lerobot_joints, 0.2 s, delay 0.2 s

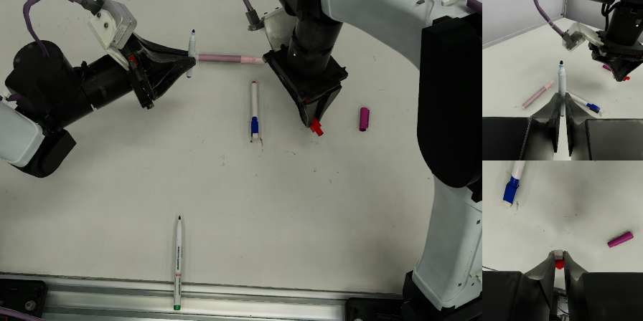R joints 27 112 85 -62 -4 -9, 298 -152 70, 1 6 -100, 58 -82 -5, 12. L joints -28 104 27 79 26 -7, 339 36 140, 59 -81 6, -81 -58 8, 8. Camera -99 -65 704, 44 2 -90, 5 -100 1
{"right_j1.pos": 27.1, "right_j2.pos": 111.9, "right_j3.pos": 85.0, "right_j4.pos": -62.4, "right_j5.pos": -3.6, "right_j6.pos": -9.2, "right_grip.pos": 14, "left_j1.pos": -27.9, "left_j2.pos": 104.0, "left_j3.pos": 27.4, "left_j4.pos": 79.3, "left_j5.pos": 25.6, "left_j6.pos": -7.0, "left_grip.pos": 9}

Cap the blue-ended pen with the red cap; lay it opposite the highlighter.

{"right_j1.pos": 25.0, "right_j2.pos": 87.6, "right_j3.pos": 71.4, "right_j4.pos": -40.1, "right_j5.pos": -21.9, "right_j6.pos": -9.7, "right_grip.pos": 0, "left_j1.pos": -27.9, "left_j2.pos": 104.0, "left_j3.pos": 27.4, "left_j4.pos": 79.3, "left_j5.pos": 25.6, "left_j6.pos": -7.0, "left_grip.pos": 0}
